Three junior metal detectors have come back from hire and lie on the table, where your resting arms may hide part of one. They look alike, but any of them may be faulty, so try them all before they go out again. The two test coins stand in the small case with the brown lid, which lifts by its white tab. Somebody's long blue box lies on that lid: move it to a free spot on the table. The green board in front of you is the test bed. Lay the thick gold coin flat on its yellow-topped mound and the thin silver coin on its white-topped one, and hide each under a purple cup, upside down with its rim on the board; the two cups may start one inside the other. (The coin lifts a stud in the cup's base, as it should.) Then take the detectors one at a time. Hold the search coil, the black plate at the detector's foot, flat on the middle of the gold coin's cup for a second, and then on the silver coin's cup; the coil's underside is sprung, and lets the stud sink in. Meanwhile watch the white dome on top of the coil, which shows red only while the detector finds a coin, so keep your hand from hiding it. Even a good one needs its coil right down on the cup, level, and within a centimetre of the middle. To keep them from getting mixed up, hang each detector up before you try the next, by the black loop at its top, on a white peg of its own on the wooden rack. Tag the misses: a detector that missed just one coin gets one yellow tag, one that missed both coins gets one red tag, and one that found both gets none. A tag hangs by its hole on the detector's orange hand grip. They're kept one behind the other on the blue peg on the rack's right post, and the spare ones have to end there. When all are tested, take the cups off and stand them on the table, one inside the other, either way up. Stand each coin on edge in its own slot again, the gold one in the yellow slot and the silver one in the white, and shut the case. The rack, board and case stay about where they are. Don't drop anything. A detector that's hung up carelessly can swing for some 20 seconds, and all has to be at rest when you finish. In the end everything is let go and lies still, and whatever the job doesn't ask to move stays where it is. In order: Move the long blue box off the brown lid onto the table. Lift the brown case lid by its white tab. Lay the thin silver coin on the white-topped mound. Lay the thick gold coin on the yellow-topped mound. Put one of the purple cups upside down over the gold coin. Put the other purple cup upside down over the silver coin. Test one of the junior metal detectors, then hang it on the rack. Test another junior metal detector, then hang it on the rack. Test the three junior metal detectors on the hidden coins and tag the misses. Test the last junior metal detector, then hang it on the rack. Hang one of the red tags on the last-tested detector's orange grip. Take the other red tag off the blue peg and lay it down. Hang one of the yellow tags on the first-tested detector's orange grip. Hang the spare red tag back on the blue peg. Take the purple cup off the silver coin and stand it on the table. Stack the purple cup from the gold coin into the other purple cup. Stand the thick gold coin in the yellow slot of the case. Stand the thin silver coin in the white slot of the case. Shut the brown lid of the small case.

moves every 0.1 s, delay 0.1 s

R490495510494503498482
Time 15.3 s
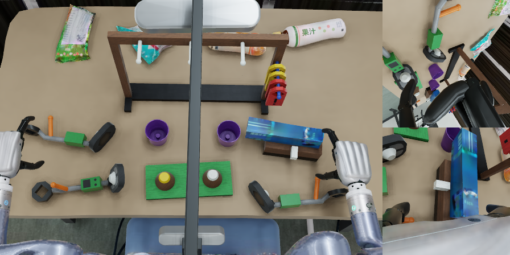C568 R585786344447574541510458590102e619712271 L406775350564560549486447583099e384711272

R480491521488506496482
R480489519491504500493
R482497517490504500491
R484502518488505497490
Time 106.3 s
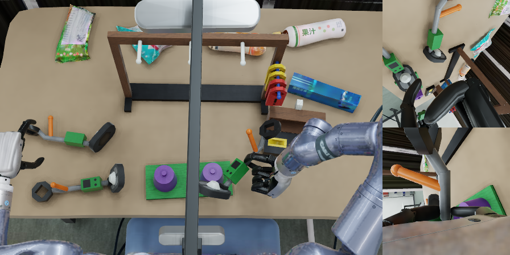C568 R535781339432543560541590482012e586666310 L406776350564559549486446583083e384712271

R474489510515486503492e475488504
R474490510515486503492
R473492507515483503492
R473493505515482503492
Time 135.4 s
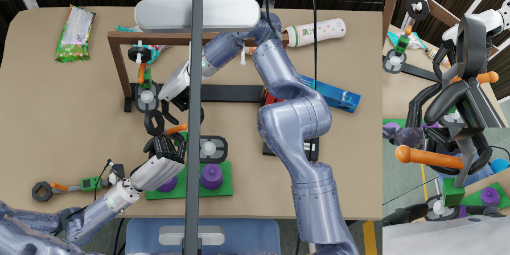C568 R500750351518569430415547524052e545672320 L490746344535534587582444490012e401734294

L507497502506501502492
L507497501506500503492
L507497501506500503492
L505498501504501501492
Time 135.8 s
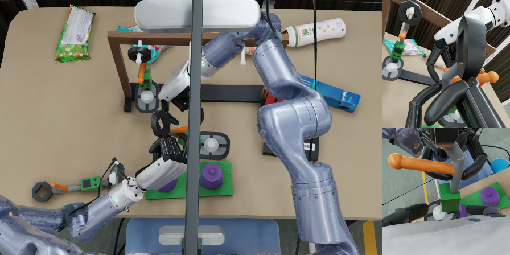C568 R500750351518569430415547524052e545672320 L493746344533529590584448485012e403735296

L502497500
L500496500
L500496500
L500496500
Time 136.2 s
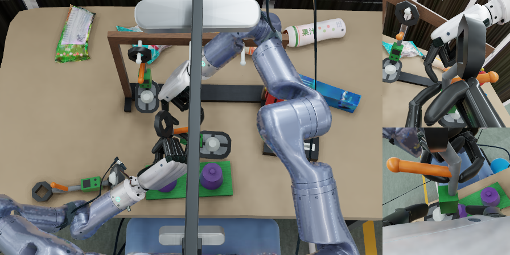C568 R500750351518569430415547524052e545672320 L494746345534528590585450484012e403735296

L500496500
L500498500
hold
hold
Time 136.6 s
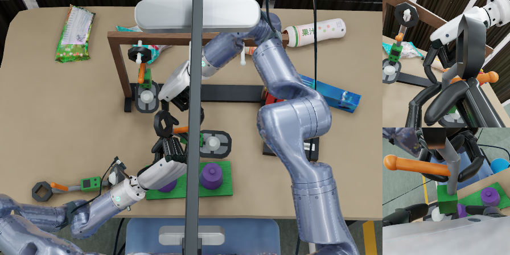C568 R500750351518569430415547524052e545672320 L494746345534527590584449483012e403735296

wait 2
R501506495498497499500
R502511491497495499500
R503512489497495499500
R501507493498497500500
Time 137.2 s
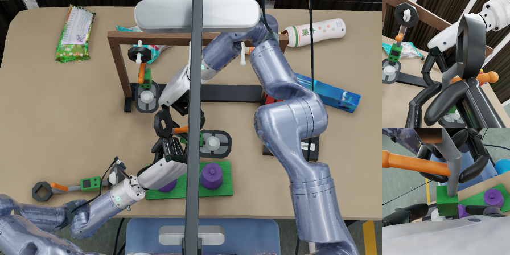C568 R501753350522567429414548519052e544674321 L494746345534527590584449483012e403735296

R501506494
R501505494
R500504495
R499502496
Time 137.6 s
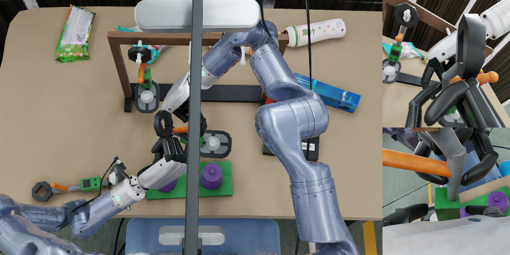C568 R502756347523566428414549517052e544674321 L494746345534527590584449483012e403735296

R499502495
R499502496
R499502497
R498500499500499500460
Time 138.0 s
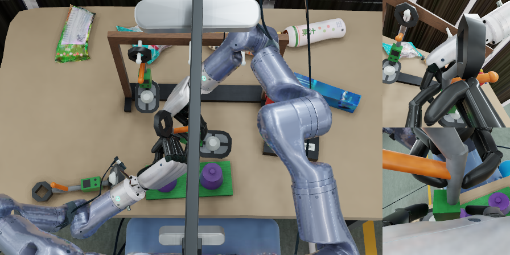C568 R502757345523566428414549517052e545672320 L494746345534527590584449483012e403735296

R498498499500499500460
R498499499500499500482
R499499499500499500488
R499499499500499500488
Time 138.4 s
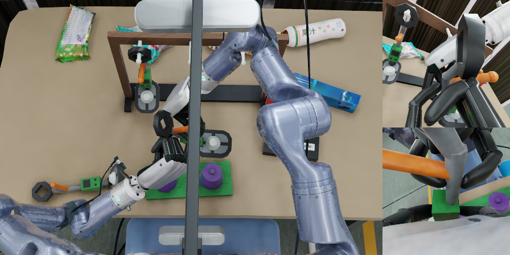C568 R502757346524566428414549517029e545672320 L494746345534526590584449483012e403735296

R499499498500500501488
hold
hold
hold
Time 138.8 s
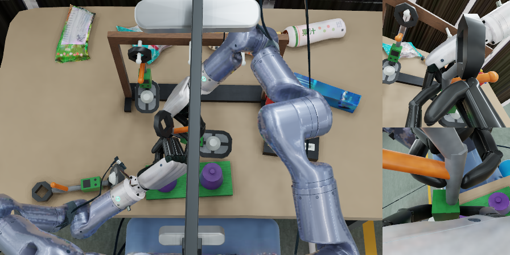C568 R502757345524566429414549517029e545672320 L494746344534526590584449483012e403735296

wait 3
L499500500500499500531
L499500500500499500531
L500501500500500500521
L500501501500500500505
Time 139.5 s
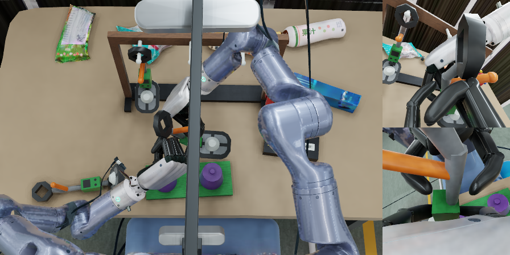C568 R502757345523566428414548516029e545672320 L494745344534526590584449483032e403736296

hold
hold
hold
L495509488
L491516476499500499500
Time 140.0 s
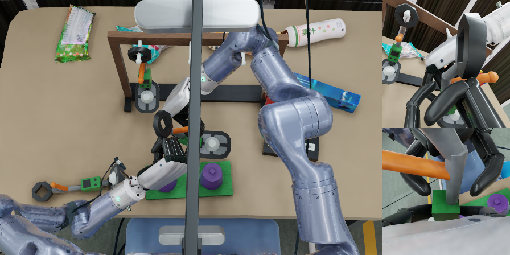C568 R502757345523566428414548516029e545672320 L493746344534526590584449483033e403736295

L492515474
R498504502499506500490 L482510483496499495500
R495507503499512501490 L472509487493498491500
R497507503500511501490 L475507490494498491500
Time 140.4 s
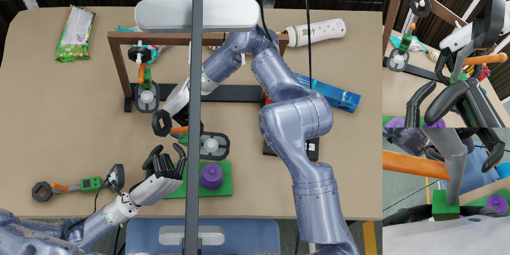C568 R501758345519565426415548520029e546671320 L487752337534529589582444487033e402739289

R497507503500512501490 L474507491494499491500
R495508503499514501490 L469507491493499489500
R496507502499512500490 L471506492494498490500
R496507503500512501490 L471506493493498490500
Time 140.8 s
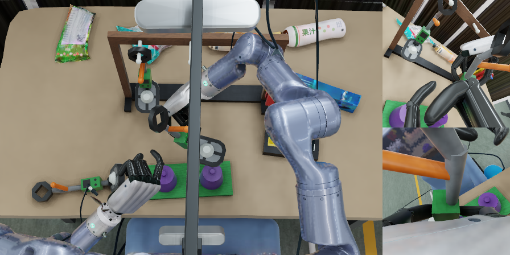C568 R499761345505564423419547535029e547668319 L476755334536533587573432495033e401741283

R495507503500514501490 L468507493491498489500
R496506503499512501490 L471506494493497490500
R495507503500512501490 L471506496493497490500
R495509503499515501490 L468508496491497488500
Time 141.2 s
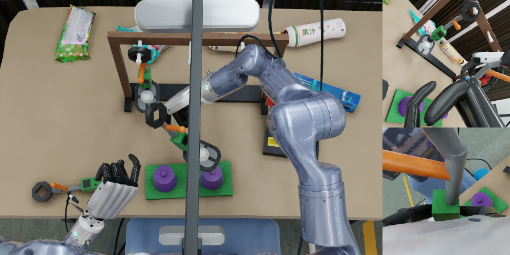C568 R497763346490563423426547548029e548666318 L464758332539538584562422506033e400742277

R496506502499512501490 L474506497493498492500
R495506503500512501490 L474506499492498492500e495497481
R493508503500516502490 L469507500489497489500e493495477
R495506501500511501490 L476505501493496493500
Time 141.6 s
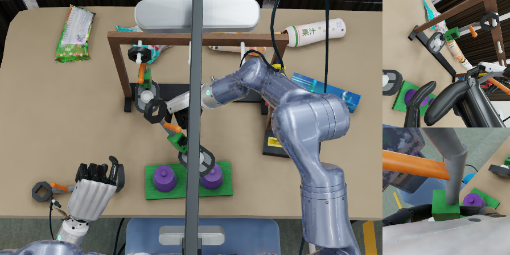C568 R495766347475562426435546561029e549665317 L453761331543543579549415519033e399741271

R496506502499512501490 L477505503493497492500
R494508503499516501490 L471507505489497489500
R493511502499518502490 L466508509487495489500e490487484
R493510503499519502490 L469508510486496489500e490485484
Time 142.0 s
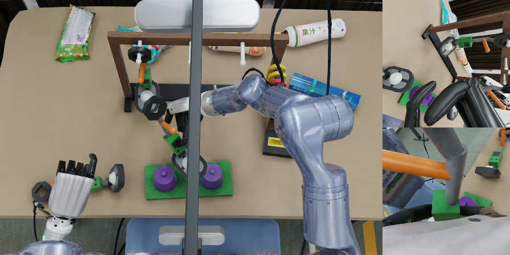C568 R492770347459560432448546572029e551664316 L442765333546548575535413534033e396739267

R493510503498519502490e509505504 L470508513486495489500
R493510503499519502490 L470508513486495489500
R493511503499519501490 L471508513486496489500
R493511501498519501490 L471508514485496489500
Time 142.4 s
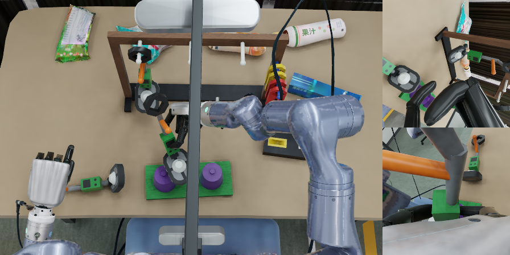C568 R489773348440558444468546583029e556667319 L430768338551554567517417554033e392732264

R493511501498518502490e515525513 L472508514485496489500
R494512501499518501490e509526512 L472508514486496489500
R494511502499517501490 L474507513487497490500
R494509501500513501490 L479506511489498492500
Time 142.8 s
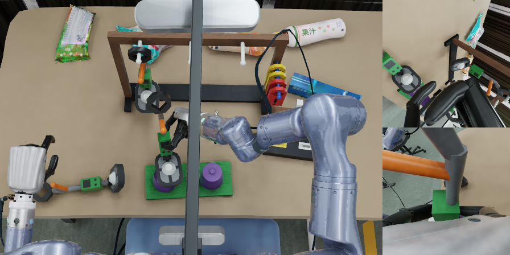C568 R486778349426555461490548587029e560675323 L418772344557558558500429571033e388723266

R496507501500510501490 L483504509491498494500
R498504500500505500490 L491502505495499497500
R500502500 L493501504497499498500
L493502504496500497500
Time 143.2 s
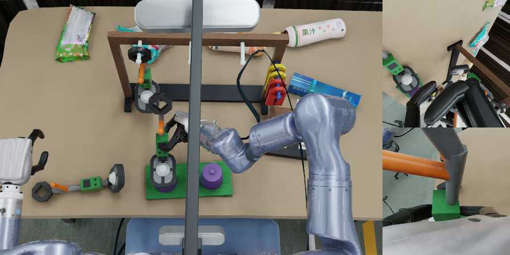C568 R485780349421554470500548587029e558679325 L412774347560560553492438578033e385717268

L492501505496500497500
L494501504497499498500
L495501503497499498500
L495500503497500497500
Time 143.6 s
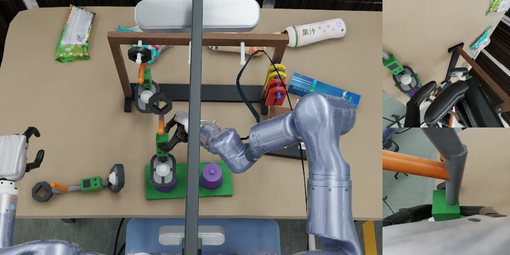C568 R485780349421554470500549587029e558679325 L409775348562560551489443581033e385714269

L495500504497500498500
L495501503497500498500
L498500502
hold
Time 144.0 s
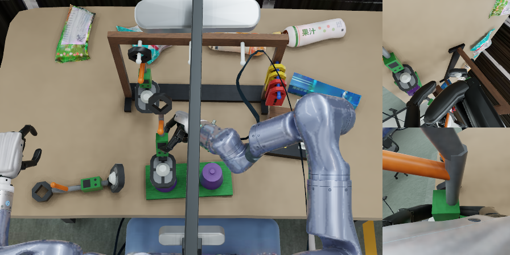C568 R485780349421554470500548587029e558680325 L407776350564559549486447583033e384712270

hold
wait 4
R500506500
R500511499500499499490
R501512499
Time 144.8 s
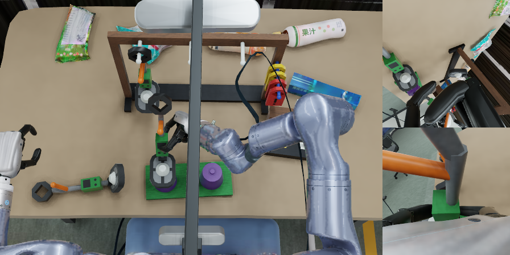C568 R484781349421554470500548588029e558681325 L406776350564560549486447584033e384711270

R502509500
R502508500
R502508500
R502508500
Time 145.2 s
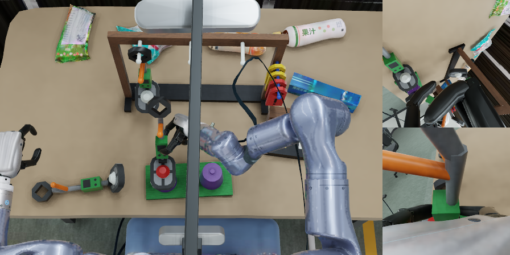C568 R484784349422554470499548588029e557684326 L407776350564560548486447584033e384711270

R502508500
R502506500
R502504500
R502502500
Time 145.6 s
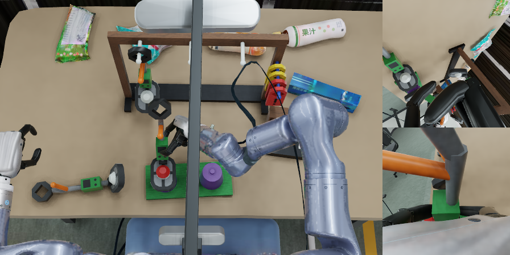C568 R484787349422554470499548588029e557686326 L407776350564560548486447584033e384711270

R502502500
R502502500
R502502500
R502502500
R502502500
R502502500
R502502500
R502502500
R502502500
R502502500
R502502500
R502502500
R502502500
R502502500
R502502500
R502502500
R509489500500501499490
R515477501
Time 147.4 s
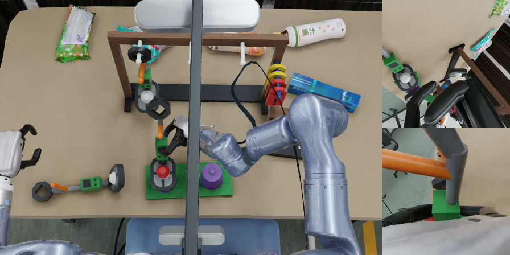C568 R485786349422554470500548587029e558685326 L407776350564560549486447584034e384711270

R525481503500503499490
R533493502500504500490
R539501501500504500490
R526501502
